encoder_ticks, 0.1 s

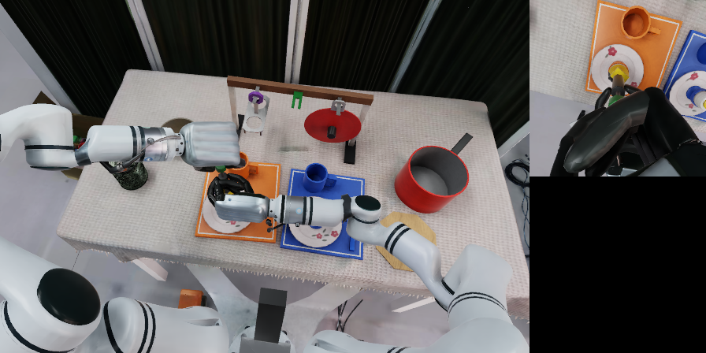R joints 40 -119 54 -65 155 50 -33, 339 141 173, 73 46 -50, -52 85 2, 21, tips -20 102 111, -40 120 135, -37 79 86, -44 88 62, -63 86 55. L joints -47 -38 -21 -115 127 29 -7, 332 142 228, 0 0 -100, 29 -96 0, 21, tips 4 95 112, 25 114 140, 24 83 82, 40 84 70, 57 81 61. Camera 5 1 834, 47 7 -88, 15 -99 0
2504,692,2666,1305,3808,2619,1677,21,-20,102,111,-40,120,135,-37,79,86,-44,88,62,-63,86,55,1514,1611,1814,740,3497,2383,1970,21,4,95,112,25,114,140,24,83,82,40,84,70,57,81,61

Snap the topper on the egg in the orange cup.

2505,690,2666,1313,3807,2621,1675,0,-20,102,111,-40,120,135,-37,79,86,-44,88,62,-63,86,55,1504,1635,1816,735,3500,2394,1951,0,4,95,112,25,114,140,24,83,82,40,84,70,57,81,61
